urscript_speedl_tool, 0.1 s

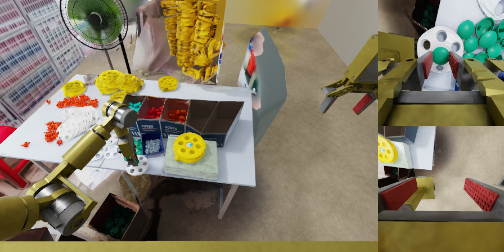R 424 354 366, -1 100 -1, 100 1 -4, 83. L -262 778 454, 1 100 0, -19 0 98, 31. Base. Camera 831, 0 75 66, 100 -1 0

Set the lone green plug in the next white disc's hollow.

speedl(in_tool([0.000, 0.000, 0.000, 0.00, 0.00, 0.00]), a=5) # right
rq_move(0) # right
speedl(in_tool([-0.003, -0.007, 0.031, 0.00, 0.00, 0.00]), a=5) # left
rq_move(179) # left
set_base([0.000, 0.000, 0.00])
